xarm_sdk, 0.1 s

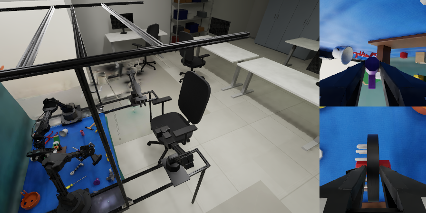R 133 148 154, 6 50 -86, 99 -11 1, 14. L -87 94 95, 46 -63 -63, 76 64 -8, 15. Camera -346 1033 1182, -32 -70 -63, -91 42 0
right.set_servo_cartesian([133.4, 148.4, 153.6, 179.6, -30.3, 84.1])
right.set_gripper_position(178)
left.set_servo_cartesian([-86.6, 93.8, 95.1, -172.5, 50.9, 136.0])
left.set_gripper_position(193)

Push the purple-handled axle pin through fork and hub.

right.set_servo_cartesian([135.3, 146.6, 152.6, 179.3, -30.1, 84.3])
right.set_gripper_position(0)
left.set_servo_cartesian([-65.7, 97.4, 104.4, -171.3, 50.7, 148.6])
left.set_gripper_position(4)
